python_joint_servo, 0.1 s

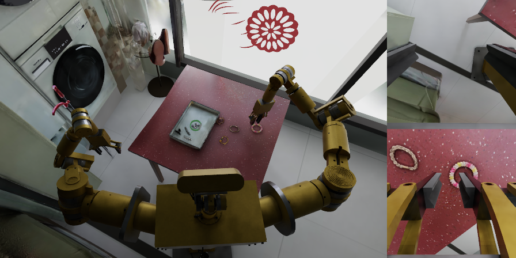R joints -18 52 39 -72 65 109 24, 508 -342 87, 5 2 -100, 27 -96 0, 27. L joints 35 49 -63 -113 -77 135 -69, 346 485 91, -2 -1 -100, 1 -100 1, 91. Camera -160 41 1217, 49 -1 -87, -4 -100 -1
right.servo_j([-0.318, 0.908, 0.689, -1.263, 1.126, 1.910, 0.422])
right.gripper.move(0.027)
left.servo_j([0.603, 0.863, -1.104, -1.973, -1.346, 2.363, -1.203])
left.gripper.move(0.091)

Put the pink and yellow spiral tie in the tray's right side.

right.servo_j([-0.328, 0.905, 0.688, -1.266, 1.123, 1.901, 0.438])
right.gripper.move(0.028)
